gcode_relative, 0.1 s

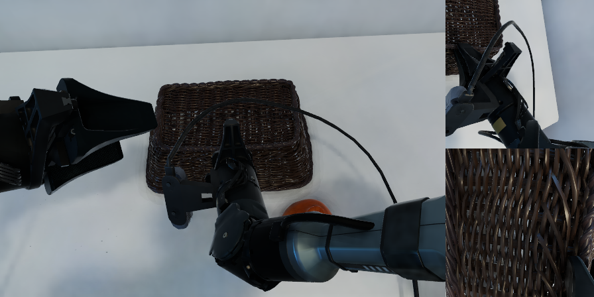R 289 11 110, 84 9 -54, 54 3 84, 8. L 178 100 341, 43 -77 -48, -12 -57 81, 75. Camera 3 4 611, 51 3 -86, -1 -100 -4

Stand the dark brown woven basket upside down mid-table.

T1 G91 G1 X0.3 Y-0.5 Z-0.2 A0.0 B0.2 C0.2 S26.0
T2 G91 G1 X0.3 Y5.1 Z-2.8 A1.2 B-3.3 C-1.0 S75.4
